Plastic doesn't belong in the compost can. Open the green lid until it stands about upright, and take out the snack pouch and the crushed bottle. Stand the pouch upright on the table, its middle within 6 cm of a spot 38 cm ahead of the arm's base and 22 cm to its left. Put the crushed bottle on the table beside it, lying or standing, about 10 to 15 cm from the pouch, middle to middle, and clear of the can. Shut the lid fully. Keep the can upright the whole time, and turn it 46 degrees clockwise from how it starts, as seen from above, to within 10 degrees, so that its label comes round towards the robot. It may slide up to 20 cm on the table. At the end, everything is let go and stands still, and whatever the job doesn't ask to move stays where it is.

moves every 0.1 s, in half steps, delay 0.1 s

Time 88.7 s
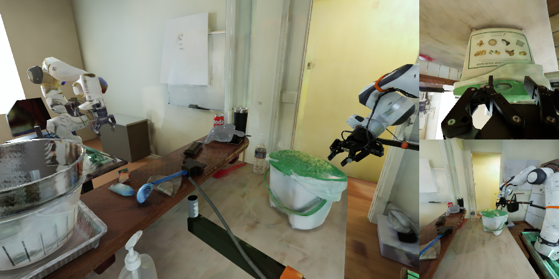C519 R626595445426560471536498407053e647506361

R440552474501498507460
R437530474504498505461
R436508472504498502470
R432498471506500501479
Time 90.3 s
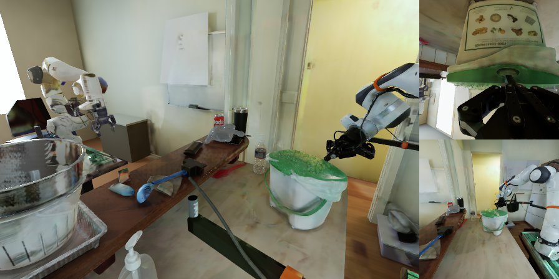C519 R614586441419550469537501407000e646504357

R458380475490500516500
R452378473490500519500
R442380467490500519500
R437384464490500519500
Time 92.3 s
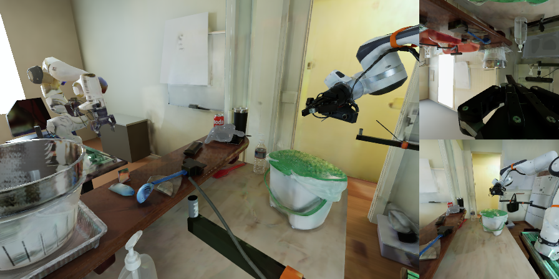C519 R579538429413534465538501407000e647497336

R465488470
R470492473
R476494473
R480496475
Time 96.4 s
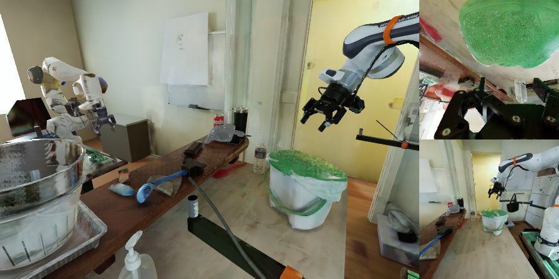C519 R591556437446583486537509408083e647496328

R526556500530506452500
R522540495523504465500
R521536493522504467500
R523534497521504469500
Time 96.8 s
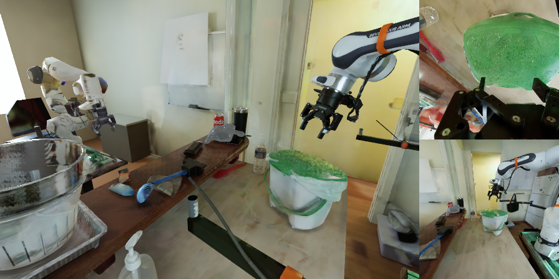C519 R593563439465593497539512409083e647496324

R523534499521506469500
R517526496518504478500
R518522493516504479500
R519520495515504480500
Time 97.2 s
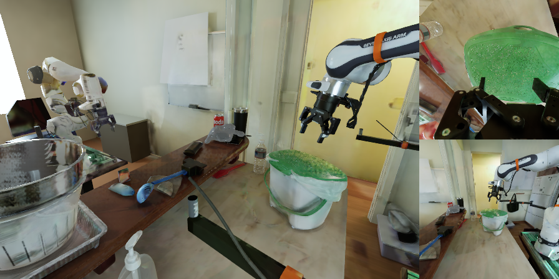C519 R594567440476597504540514409083e646496322

R519520495515504480500
R519520495516504479500
R520520496516504479500
R519516495516504482500
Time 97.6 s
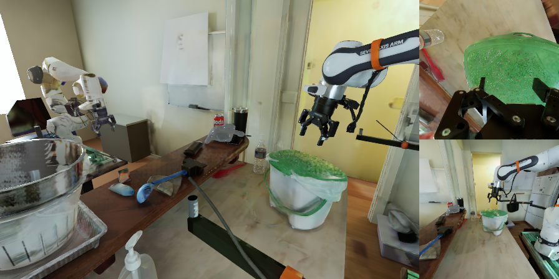C519 R595570440484598509541515410083e646496322

R516510494513504487500
R516506492509504492500
R518502493508504494500
R518502493508502494500
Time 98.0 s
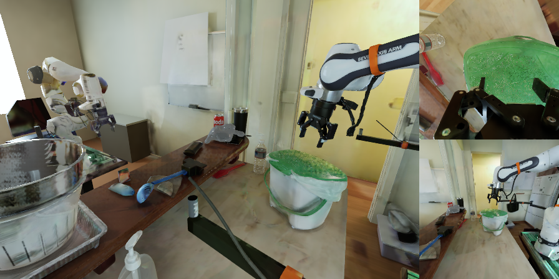C519 R595571441489599512541515410083e646496321

R515502493508502494500
R511500491506502495500
R506500492
R505500496
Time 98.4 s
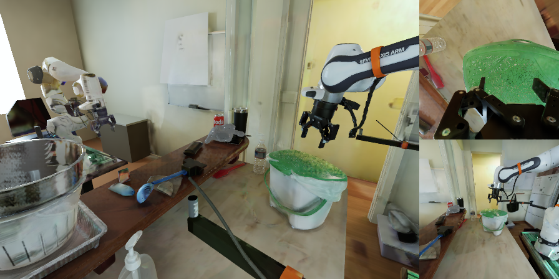C519 R597571440491599514541517410083e646496319

hold
hold
R498500504
R498500504
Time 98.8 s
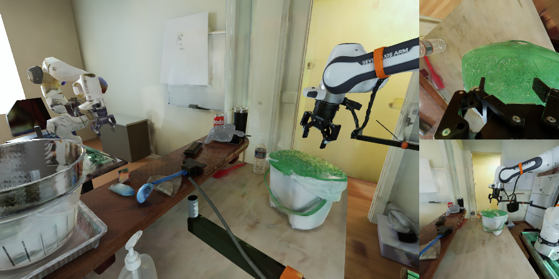C519 R598572439492598515540517410083e646496317

R498500504
R498500504
R498500504
R498500504
R498500504
R498500504
R498500504
R498498504
R498498504
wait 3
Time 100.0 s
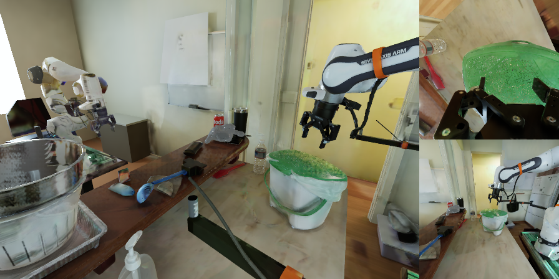C519 R597572440492598515540517410083e646496318

hold
hold
R517506499490500513460
R534512503482498528460
R549518503475498539460
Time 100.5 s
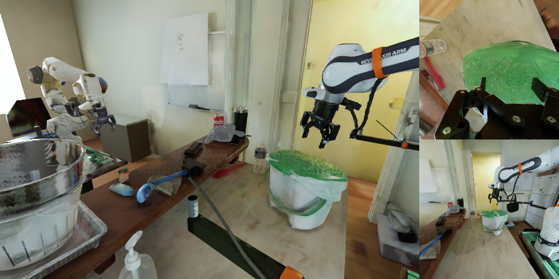C519 R599572440488598513539517409070e646496319

R556520505469496544460
R555520507470494545460
R548518507470492545460
R544516510471492547460
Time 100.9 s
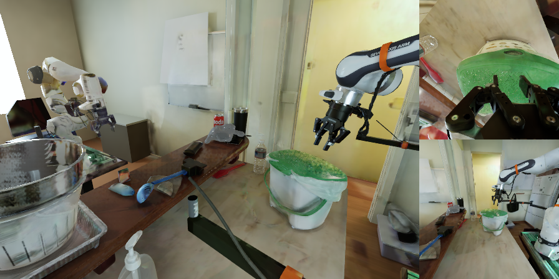C519 R608575441470595500535512407038e648496324

R543514511471492547466
R541514513471492550475
R540516514473494548485
R535520515473494548494
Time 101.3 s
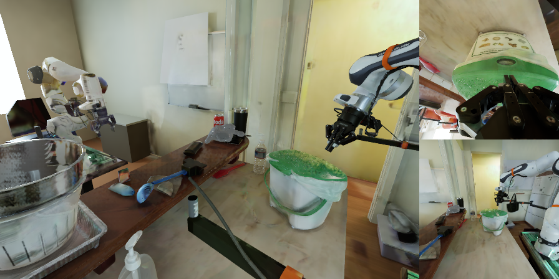C519 R616579442450585486534505406003e648497334

R530524514473494548500
R523538515479494541500
R520550515487494534500
R506566511492494528500
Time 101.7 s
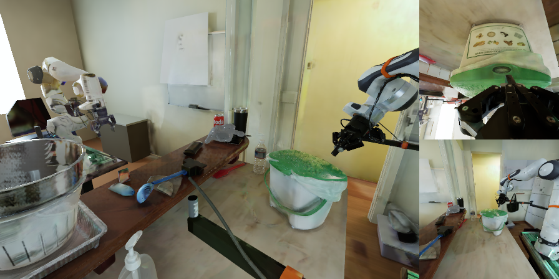C519 R622584443434571475534499406000e648500347

R494574505495494525500
R488552502498496520500
R483550498500496518500
R483544496500498518500
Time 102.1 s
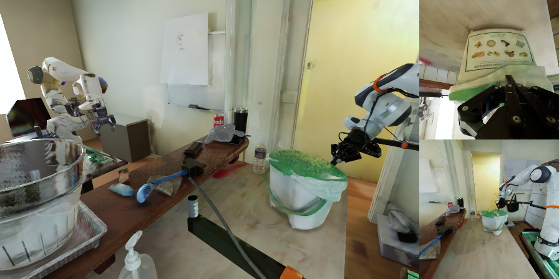C519 R623596443429564471536497407000e647504358

R483540496500500518500
R475530489500500516500
R469518484503500513500
R466506484503500510500
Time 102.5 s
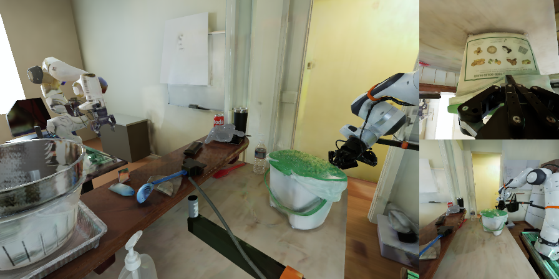C519 R621603443426560469536496407000e646507362

R463498484505500509500
R463494486506500508500
R466494487506502508500
R466492487508502506500
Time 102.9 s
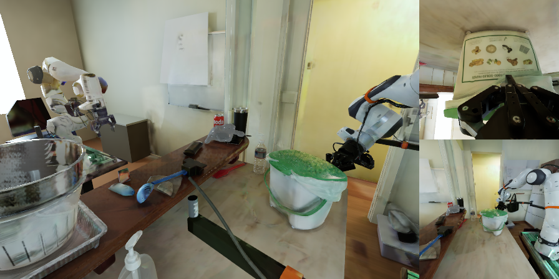C519 R618605442426558467538496407000e646507363

R467490485508504506500
R467488485508504506500
R473486486507504505500
R480486488505504506500
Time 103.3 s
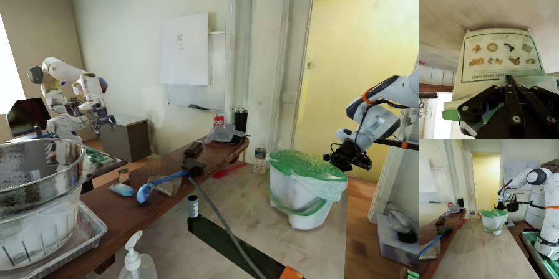C519 R615605441426558468538497407000e645506362

R484488490505504506500
R485488491505504506500
R485488491505504506500
R485488491505504506500
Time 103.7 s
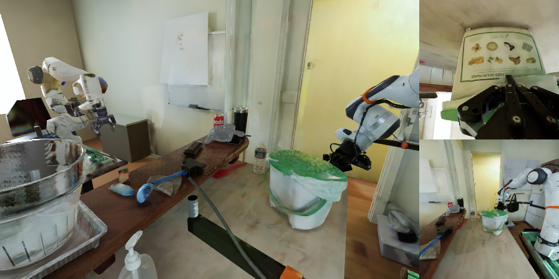C519 R614605441425558468537497407000e645506361

R488490492505502503500
R492492494
R495496497
hold
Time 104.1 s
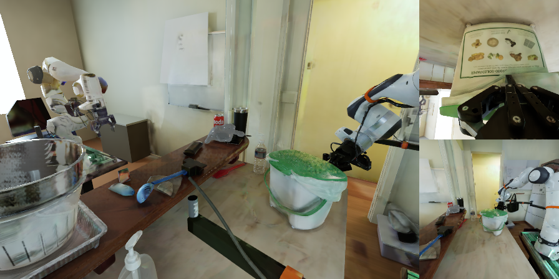C519 R613604440424557470536499407000e645505359

hold
R501504502
R501502502
hold
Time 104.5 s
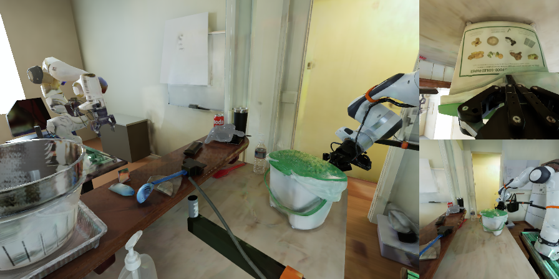C519 R613603439424557470536500407000e645504358

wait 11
R501486504
R501470504498500501500
R503452503
R504438499497500505500
R503422495494502508500
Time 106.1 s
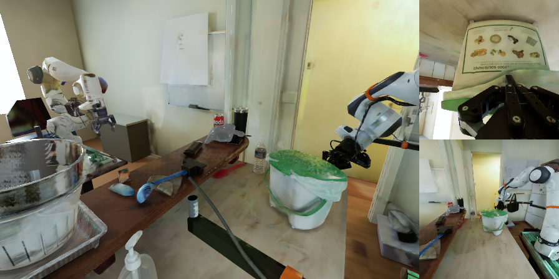C519 R612601441424558470537501407000e645504358

R505410491490502510500
R501396489489502515500
R496386485488504517500
R487378485488504520500
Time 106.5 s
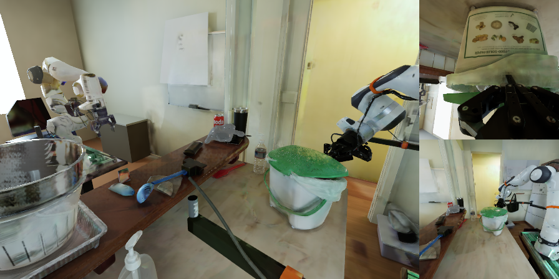C519 R612589441421553469538501407000e646504356

R482374481488504520500
R472372479488502520500
R467372475488502520500
R459374472487502521500
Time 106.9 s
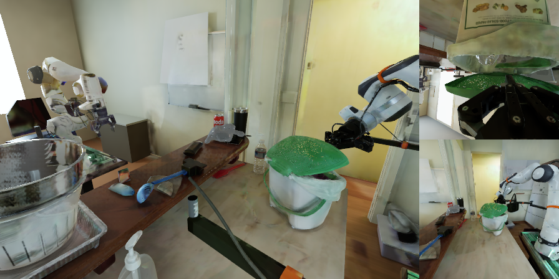C519 R609573440416544467538502407000e647502353

R452378470487502521500
R442384465489502515500
R435390462491502508500
R426396457493502504500
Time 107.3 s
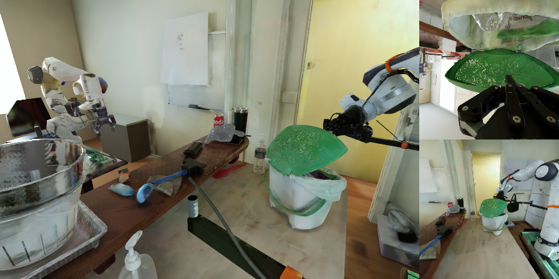C519 R603560438413536466537502407000e648501349

R421398454494502502500
R418410454496502501500
R415422453496504501500
R423440457494506499500
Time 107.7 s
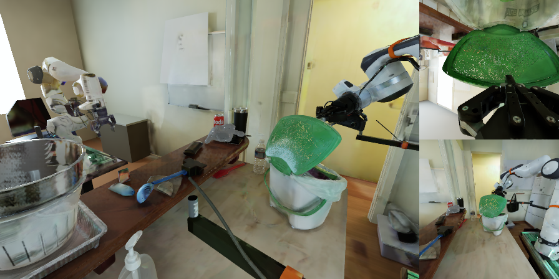C519 R591546433413535464539502408000e647499343

R434456461493506501500
R449468467494506502500
R464476472494506502500
R473482476494506502500
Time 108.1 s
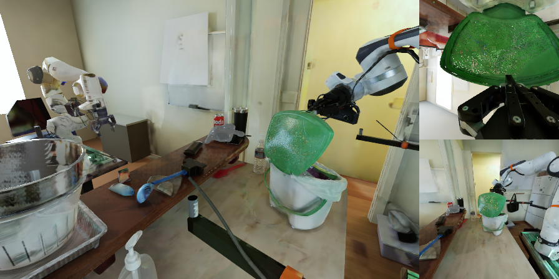C519 R581540429414535464539502408000e647497337

R477482478496506501500
R477484478496506501500
R477484478496506501500
R477484478496506501500
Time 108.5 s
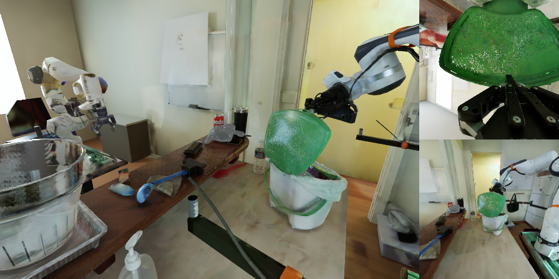C519 R578539428413535464539502408000e647497336

R478484479494506502500
R478484479493506501500
R485486481493506501500
R489488483496506501500
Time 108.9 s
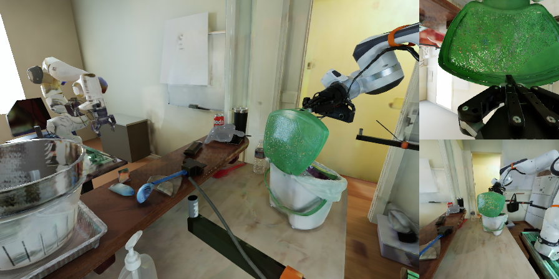C519 R576538427413535465538502408000e647497335

R493490485496504501500
R494490487496504501500
R495490488496504501500
R495490488496504501500
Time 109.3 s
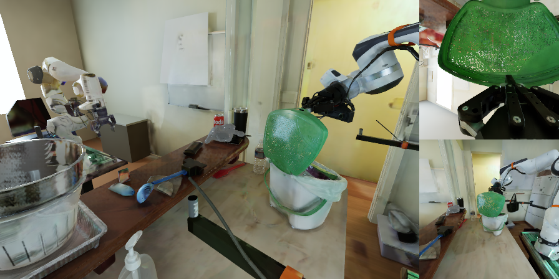C519 R575538427413535465538501408000e647497334

R495490488496504501500
R498492491
R499494493
R500496497
